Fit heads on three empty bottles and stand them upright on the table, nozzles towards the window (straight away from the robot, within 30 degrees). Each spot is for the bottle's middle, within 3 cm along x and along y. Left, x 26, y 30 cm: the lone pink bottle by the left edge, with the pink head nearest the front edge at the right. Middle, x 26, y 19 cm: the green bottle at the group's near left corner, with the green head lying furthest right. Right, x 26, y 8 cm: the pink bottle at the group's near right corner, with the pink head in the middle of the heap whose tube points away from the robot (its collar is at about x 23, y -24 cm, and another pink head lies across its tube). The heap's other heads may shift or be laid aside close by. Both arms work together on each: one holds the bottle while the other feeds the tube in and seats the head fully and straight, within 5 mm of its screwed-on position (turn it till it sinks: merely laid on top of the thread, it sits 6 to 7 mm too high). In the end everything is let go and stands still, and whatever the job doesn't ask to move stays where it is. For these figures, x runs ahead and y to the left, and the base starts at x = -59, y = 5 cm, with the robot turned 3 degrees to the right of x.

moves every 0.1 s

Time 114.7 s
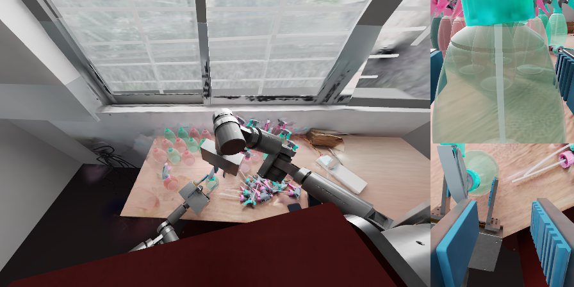C550 R505623310501600501587500450033e556583309 L495661319570500572572500430066e409628219 E489551

hold
R500501500500502500500e500502499
R499504500500506502500e501507497
R498507501500511504500e504515494
R498511502499517506500e506522490
R499514503499523508500e509528486
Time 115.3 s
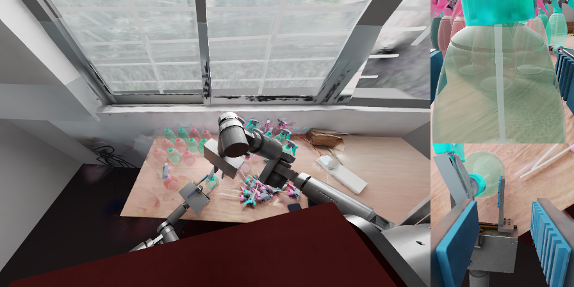C550 R504627311494600501574505433033e558590305 L495661319570500572572500430066e409628219 E489551

R501516504498528509500e511533482
R505518505497533510500e513535477
R511520506496538510500e515537472
R518522507495541509500e516537467
R526524507494545508500e516536462
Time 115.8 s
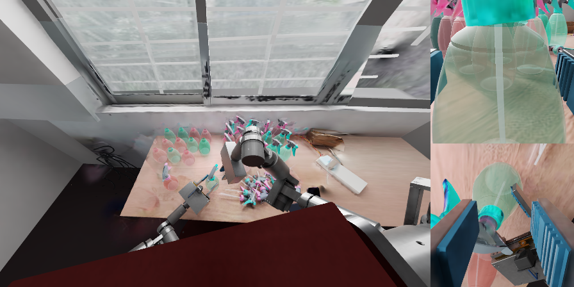C550 R510637314477597506511508401033e566609291 L495661319570500572572500430066e409628219 E489551

R535526506493548507500e518533458
R544527504493549505500e518529456
R553529501493550503500e518525453
R559528496493549501500e518520454
R564526490493547499500e517516455
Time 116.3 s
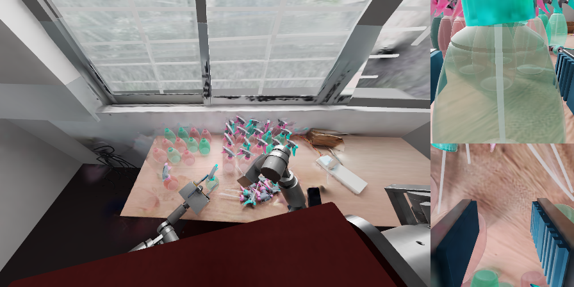C550 R537651315481597515426496433033e575622267 L495661319570500572572500430066e409628219 E489551

R564523486494544498500e516511457
R562519483496540497500e515508460
R556515482497534496500e513504466
R547511482497527495500e510502473
R535508485498520496500e507501480
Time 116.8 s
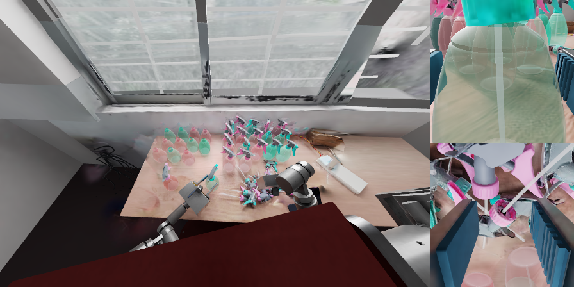C550 R566659307498599517400499491033e582626249 L495661319570500572572500430066e409628219 E489551

R520504491499511498500e504500488
R508501496500504499500e501500495
hold
hold
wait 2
L493497503501496499500e504500493
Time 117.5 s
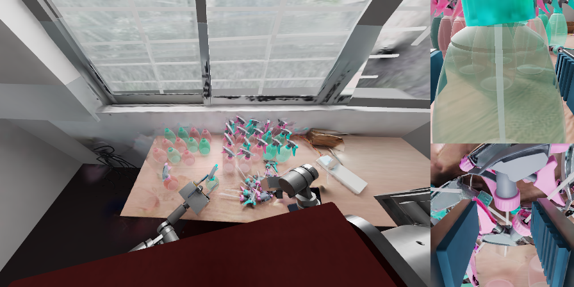C550 R570660305500599516400501498033e583626246 L495661319569500572572500431066e410628217 E489551

L473491509501486497500e514500476
L446491512501474497500e523498459
L425500507500468499500e527494452
L421509497497470501500e526490456
L445510492497481502500e516492470
